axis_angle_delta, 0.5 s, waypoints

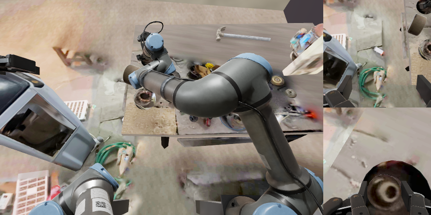R 827 97 34, 53 22 -82, 38 -92 0, 49. L 371 379 434, 48 0 -88, 0 -100 0, 88. Camera 74 -7 778, 48 1 -88, 1 -100 -1

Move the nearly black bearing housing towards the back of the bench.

right position: 0.0 0.0 5.3; rotation: -0.58 0.82 0.00 0.1; gripper: 0.9
